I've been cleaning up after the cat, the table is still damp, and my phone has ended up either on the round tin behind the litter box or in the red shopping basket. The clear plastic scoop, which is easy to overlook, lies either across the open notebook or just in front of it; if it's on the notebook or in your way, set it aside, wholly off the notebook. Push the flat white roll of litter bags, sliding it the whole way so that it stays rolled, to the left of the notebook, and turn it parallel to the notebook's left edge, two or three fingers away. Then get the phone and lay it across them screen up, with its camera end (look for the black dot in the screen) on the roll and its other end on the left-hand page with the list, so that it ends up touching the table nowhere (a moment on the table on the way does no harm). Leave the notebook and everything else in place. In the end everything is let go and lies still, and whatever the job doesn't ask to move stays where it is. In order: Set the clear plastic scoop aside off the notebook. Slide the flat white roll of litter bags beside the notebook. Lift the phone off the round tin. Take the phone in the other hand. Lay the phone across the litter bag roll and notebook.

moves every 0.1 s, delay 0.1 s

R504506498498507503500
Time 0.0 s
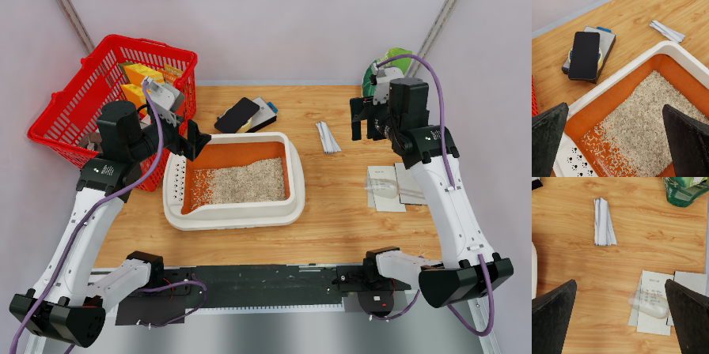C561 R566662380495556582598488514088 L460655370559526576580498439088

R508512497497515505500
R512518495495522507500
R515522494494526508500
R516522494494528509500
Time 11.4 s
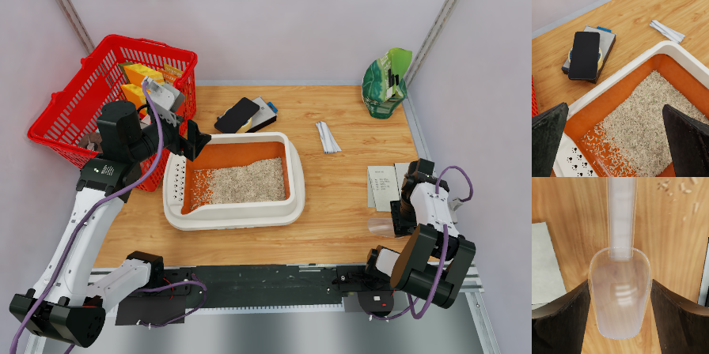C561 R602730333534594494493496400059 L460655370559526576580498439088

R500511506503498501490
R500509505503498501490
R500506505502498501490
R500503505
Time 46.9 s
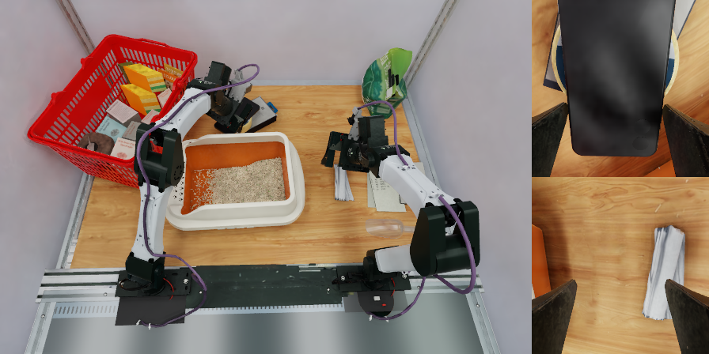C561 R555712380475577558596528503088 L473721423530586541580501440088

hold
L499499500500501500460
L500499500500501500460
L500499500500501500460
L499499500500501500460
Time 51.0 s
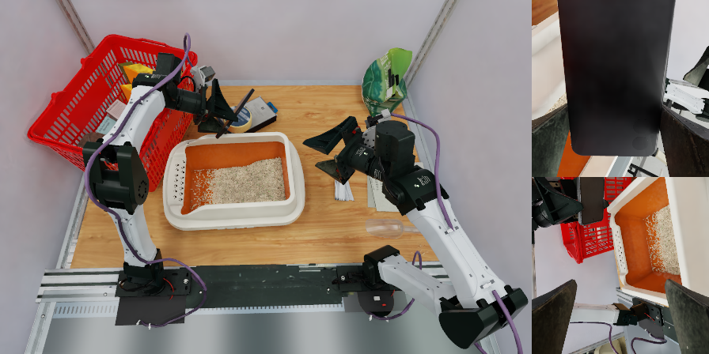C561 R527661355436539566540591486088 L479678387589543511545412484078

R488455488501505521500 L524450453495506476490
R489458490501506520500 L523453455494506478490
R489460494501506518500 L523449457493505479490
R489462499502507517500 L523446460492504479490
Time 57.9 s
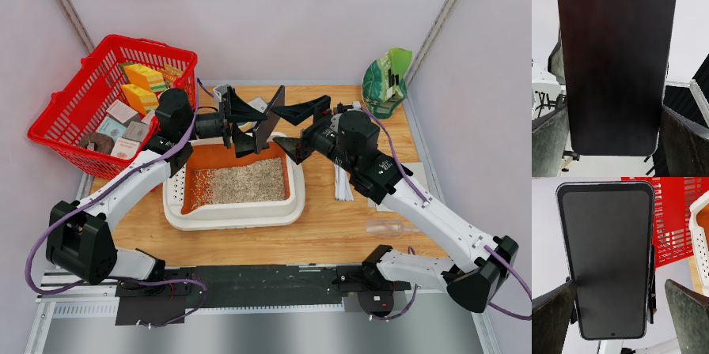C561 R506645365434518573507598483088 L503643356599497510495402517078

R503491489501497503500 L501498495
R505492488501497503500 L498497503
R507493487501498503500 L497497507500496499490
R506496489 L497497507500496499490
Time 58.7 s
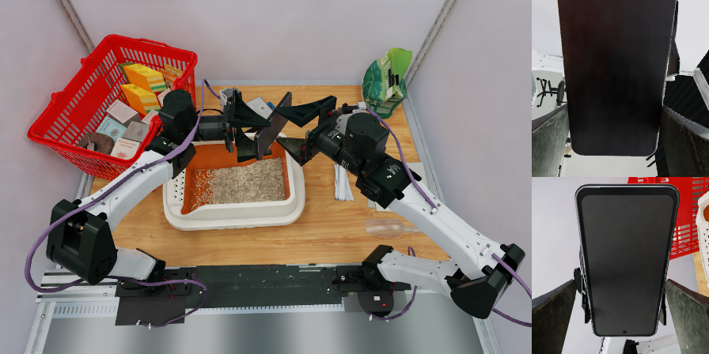C561 R507642362432515572506599485088 L504643354600497505496402517078

R501502496 L499499502
R500503497
R499503498
hold
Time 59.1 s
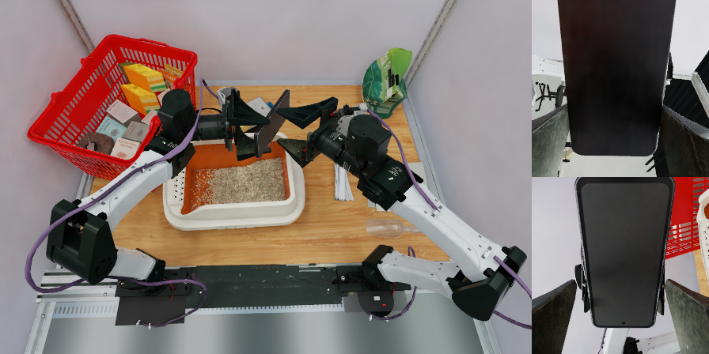C561 R508643361432516571505598484088 L504643355600497507496402517078

hold
R500498500
R500497500
L499499498
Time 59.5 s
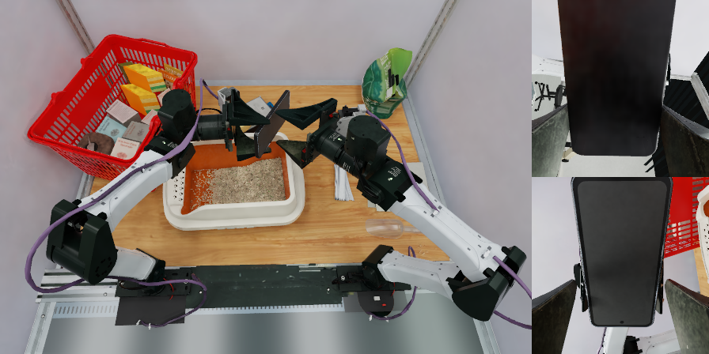C561 R508643361431515571505598483088 L504643355600497507496402518078

L499499498
L499499499
L500499499
hold
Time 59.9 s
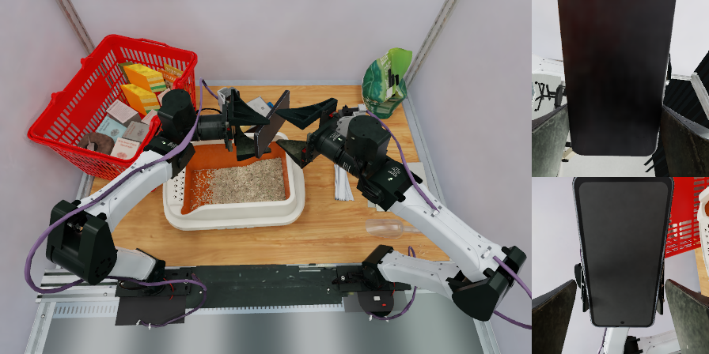C561 R508643361431515571505599484088 L504643354600497507496402518078

hold
R499500502
R498500503
R496500504
R495501506
R493502508
R491503509
R491502510
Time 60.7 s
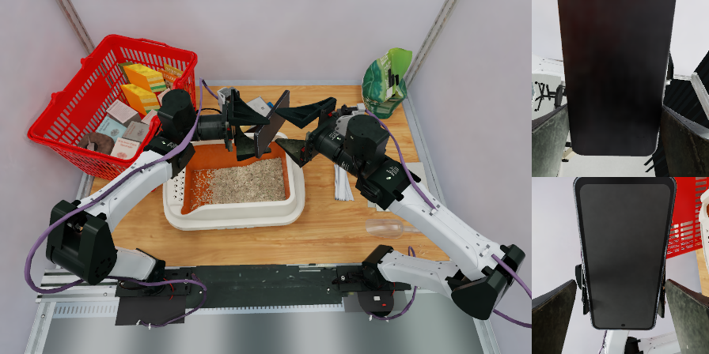C561 R506644362431515571505599484088 L504643354600497507496402518078

R491500510
R492497509
R494495506
R496493504
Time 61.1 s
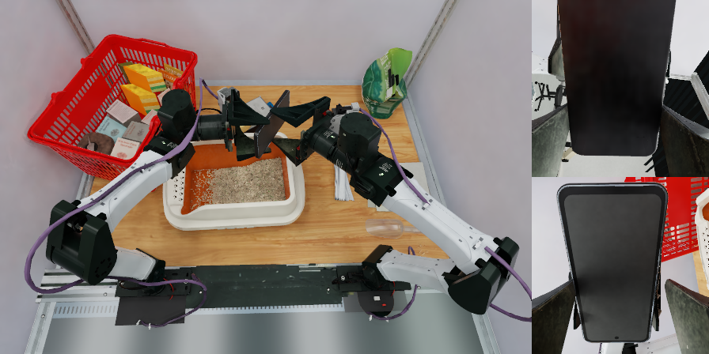C561 R504646364431516571505598483088 L504643354600497507496402518078

R497492502
R497493502
R497493502
R498493502
R499493502
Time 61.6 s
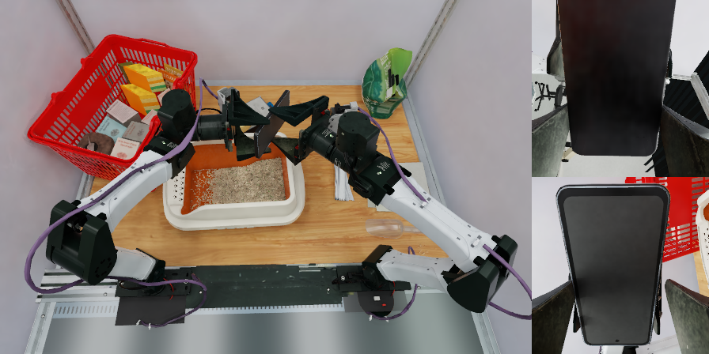C561 R504645365431516571505598483088 L503643354600497507496402518078

R500495501
R500498500
hold
hold
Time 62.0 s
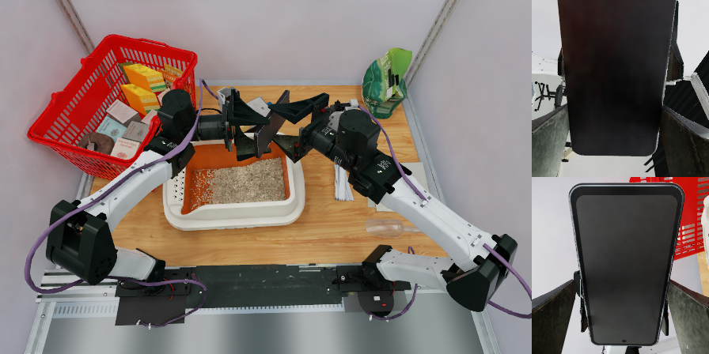C561 R504643365431515571504599484088 L503643354600497507496402518078

hold
R500501500500500499460
R500501500500500499460
R500499500500500500460
R500499500501500500460
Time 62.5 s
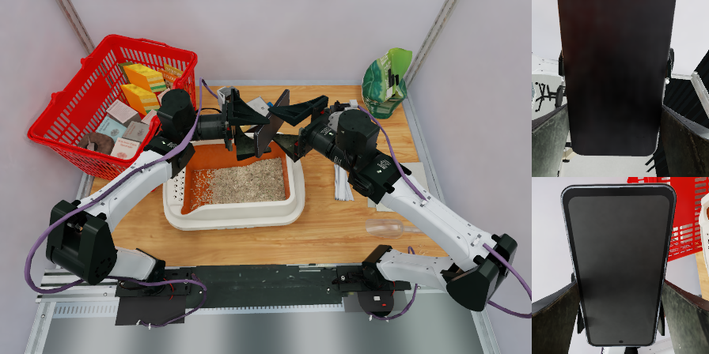C561 R504644365431516571505598483078 L503643354600497507495402517078

R500499500501500500460
R500499500500500500460
hold
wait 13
L500501500500500500514
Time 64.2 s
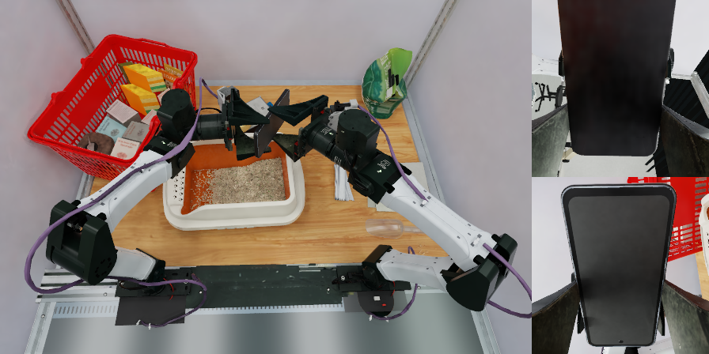C561 R504644365431516571505598483078 L503642354600497507495402517078

L500501500500500500511
L500501500500500500510
R501498500
R501495500
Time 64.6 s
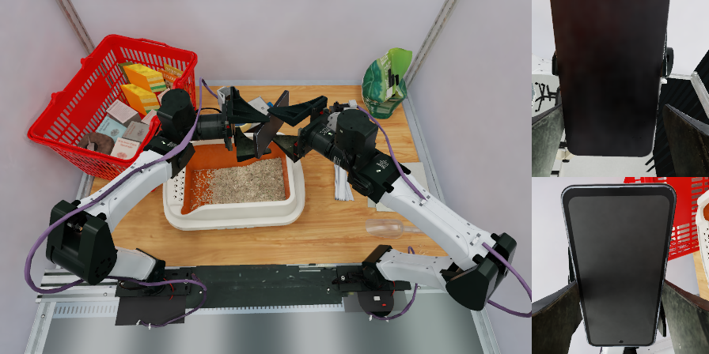C561 R503645365431517570506598482078 L503642354600497507495402517088

R501495499
R501495499
R512506500498503499490 L486502499
R522518500494505496490 L473502499
R530526499490507494490 L464503498
R536538499487509491490 L458503495
R537549499483509489490 L457503490
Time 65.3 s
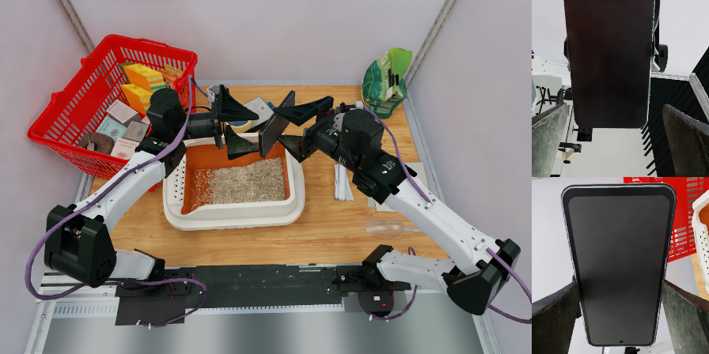C561 R511646365436522574508597478078 L493642356599496510494401515088

R535556499482509489490 L460506489498503500500
R536561499480509488490 L473507490497504501500
R536563498479509488490 L487506490497504501500
R535559497480508489490 L497505491497504501500
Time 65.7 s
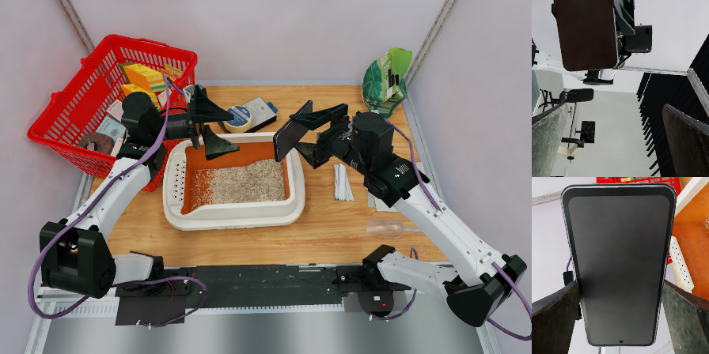C561 R521657367446537576514593465078 L484642355599496510494401514088

R535558495480508489490 L499506493496503501500
R535559494480508489490 L500505495496502500500
R534557492481507489490 L500505496496501500500
R535558491481507489490 L500505497497501500500
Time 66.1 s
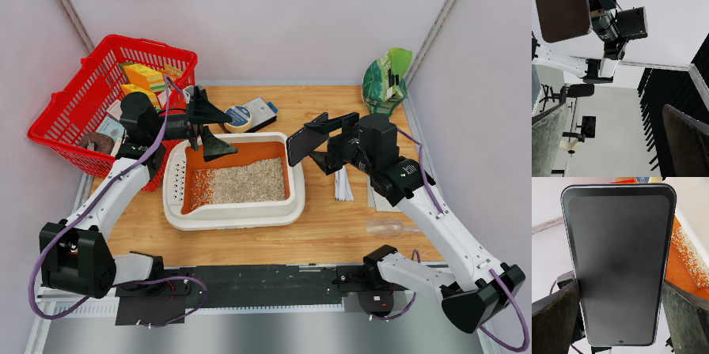C561 R530666368456549575517587453078 L484642354600496508494401515088

R535559491480507489490 L500503497
R534557490480506490490 L500501498
R534557489480506490490
R535559489479506489490
